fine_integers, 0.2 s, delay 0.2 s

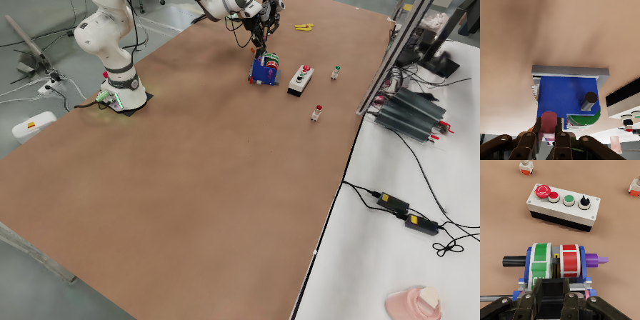R 431 -27 168, 51 15 -85, 31 -95 2, 28. L 380 105 144, 27 -74 -62, 94 35 -1, 17. Camera 859 -1163 863, -24 55 -80, 88 47 6
43138,-2736,16840,-29213,-4662,-8403,2763,38045,10468,14380,13257,19109,-6471,1692

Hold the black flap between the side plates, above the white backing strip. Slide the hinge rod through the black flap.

42906,-2537,16771,-29174,-4763,-8378,0,38459,8656,14512,13402,19059,-6378,29
